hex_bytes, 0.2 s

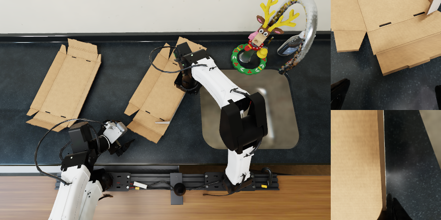R 86 731 292, -2 100 1, 89 2 -46, 2. L -176 731 107, 57 66 49, 61 7 -79, 95. Camera 780, -1 96 26, 100 1 0

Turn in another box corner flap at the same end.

7FC7FA800800800800FFF8037FE805803807807000
